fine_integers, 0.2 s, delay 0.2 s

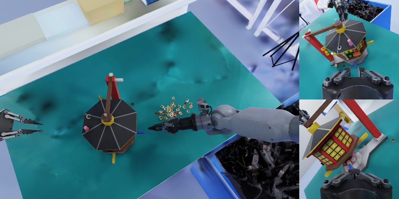R 447 -24 82, 9 94 -33, 69 -29 -67, 0. L 437 345 245, 8 -71 -70, -92 21 -32, 19. Camera 167 11 906, 45 -5 -89, -12 -99 0
44666,-2420,8180,-18300,-6656,-5939,0,43670,34492,24546,14870,-21261,9623,1877

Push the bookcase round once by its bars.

45178,-2781,7553,-18211,-6530,-5990,0,43680,34472,24558,14869,-21268,9621,1749
